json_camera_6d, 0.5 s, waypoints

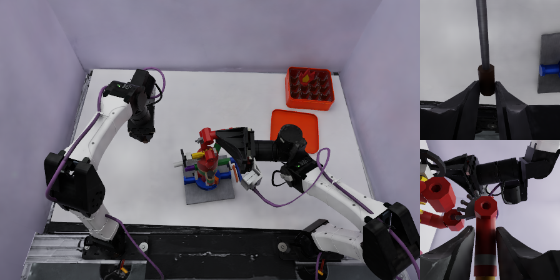R 27 -4 780, -100 -1 2, -1 -49 -87, 24. L -210 -11 921, -5 26 97, 100 1 5, 17. Camera 965, 0 -51 -86
{"right": {"position": [0.027, -0.004, 0.780], "rotation": [-0.023, 0.871, -0.490, -0.011, -0.491, -0.871], "gripper": 0.024}, "left": {"position": [-0.210, -0.011, 0.921], "rotation": [-0.008, -0.967, 0.256, 0.999, 0.006, 0.052], "gripper": 0.017}}

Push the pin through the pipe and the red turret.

{"right": {"position": [0.025, 0.004, 0.789], "rotation": [0.007, 0.864, -0.504, -0.037, -0.503, -0.864], "gripper": 0.000}, "left": {"position": [-0.162, 0.035, 0.851], "rotation": [-0.096, -0.984, 0.152, 0.995, -0.095, 0.013], "gripper": 0.000}}
